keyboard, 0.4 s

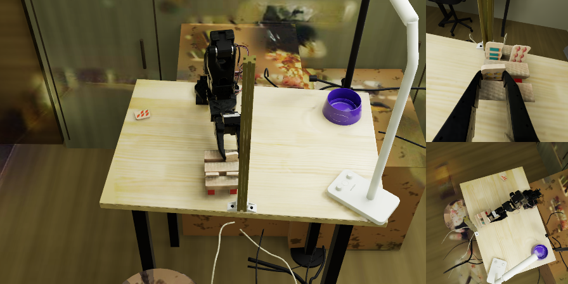R 32 935 824, 14 22 -97, -99 0 -15, 23. Camera 991, 0 74 67, 100 1 0

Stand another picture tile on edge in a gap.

> f2 s1 z11
